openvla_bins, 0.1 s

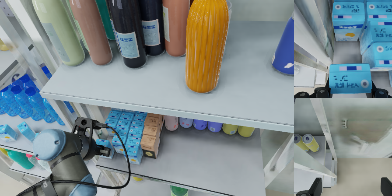R 463 33 348, 25 22 94, 96 11 -27, 88. L -169 195 781, 23 26 94, 96 12 -27, 50. Camera 757, -12 -65 -75

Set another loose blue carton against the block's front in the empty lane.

128 128 128 128 128 128 255 129 128 129 128 128 128 29
